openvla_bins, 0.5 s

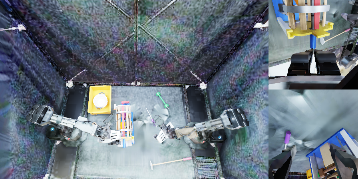R 160 306 1091, -45 23 86, -68 55 -49, 65. L -92 325 937, 50 51 70, 86 -27 -43, 0. Camera 1236, -1 -45 -89

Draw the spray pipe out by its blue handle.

128 128 128 128 128 128 255 129 130 130 128 128 128 0
